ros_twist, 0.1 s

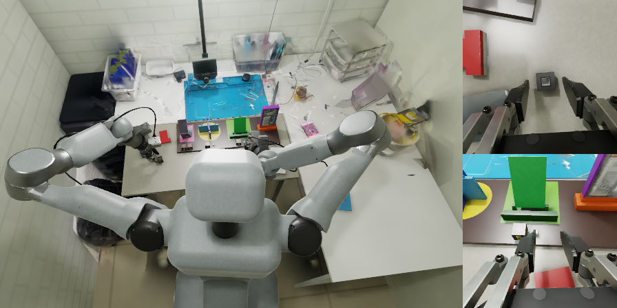R 500 -88 82, 73 16 -67, 20 -98 -1, 34. L 411 345 33, 11 -24 -96, -91 -41 0, 42. Camera -187 -14 1140, 50 1 -87, 4 -100 1

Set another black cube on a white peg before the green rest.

right_twist: {linear: {x: 0.000, y: 0.000, z: 0.000}, angular: {x: 0.00, y: 0.00, z: 0.00}}
right_gripper: {position: 0.035}
left_twist: {linear: {x: 0.000, y: -0.007, z: -0.031}, angular: {x: 0.00, y: 0.00, z: 0.00}}
left_gripper: {position: 0.042}
